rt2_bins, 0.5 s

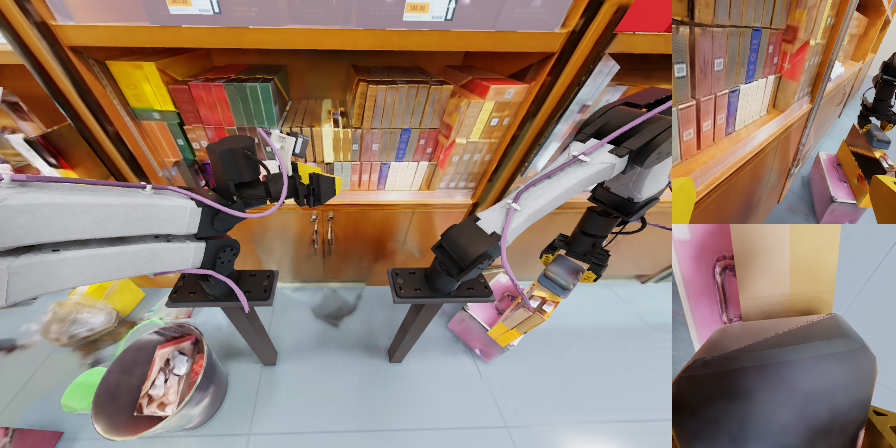R 86 -645 424, -18 -10 -98, -82 -54 20, 62. L 172 14 673, 49 -87 -7, -84 -49 23, 85. Camera -252 5 928, 73 -3 -69, -2 -100 1

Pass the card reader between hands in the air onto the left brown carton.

0 129 129 120 128 128 128 196 128 128 128 128 128 128 19
